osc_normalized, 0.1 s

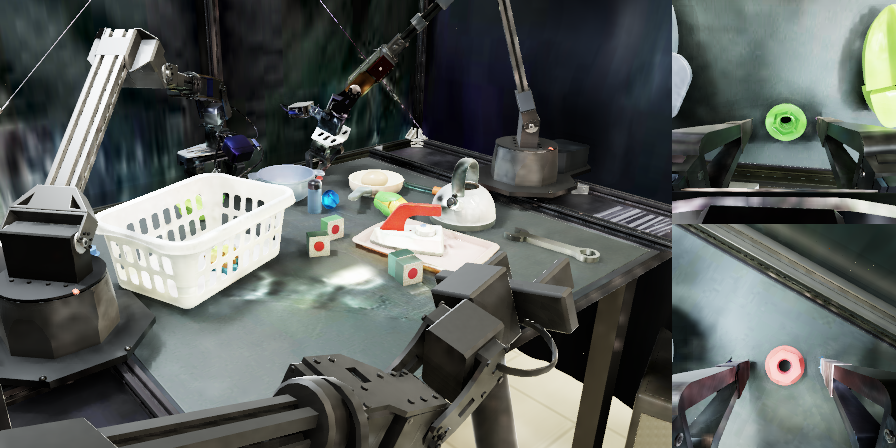R 357 -198 13, 36 21 -91, 50 -86 0, 56. L 370 52 12, 0 -1 -100, -8 100 -1, 55. Camera -720 629 448, 71 -59 -38, -63 -77 0

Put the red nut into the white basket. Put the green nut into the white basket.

[0.000, 0.000, 0.000, 0.000, 0.000, 0.000, -0.61, 0.000, 0.000, 0.000, 0.000, 0.000, 0.000, -0.55]
